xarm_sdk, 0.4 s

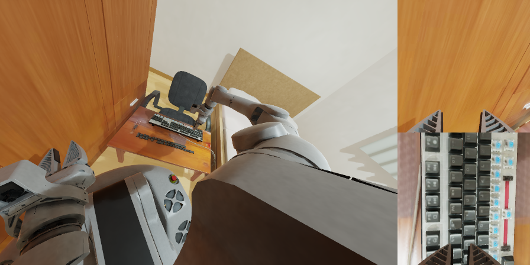R 415 -572 99, 8 -5 -100, 73 -68 10, 14. L 341 67 286, 93 -2 -36, 10 -95 30, 35. Base. Head -43 54. Camera 42 -22 688, 37 -64 -67, -56 -73 39
right.set_servo_cartesian([414.7, -572.4, 99.1, 174.4, -0.9, 47.2])
right.set_gripper_position(101)
left.set_servo_cartesian([341.3, 67.1, 286.0, 140.0, -62.2, 42.4])
left.set_gripper_position(247)
base.move(0.0, 0.0, 0.0)
head.move(-43.3, 54.4)

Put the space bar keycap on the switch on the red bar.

right.set_servo_cartesian([386.1, -497.7, 106.4, 172.6, -0.4, 47.9])
right.set_gripper_position(0)
left.set_servo_cartesian([341.2, 67.1, 286.0, 139.9, -62.3, 42.5])
left.set_gripper_position(254)
head.move(-43.3, 54.3)
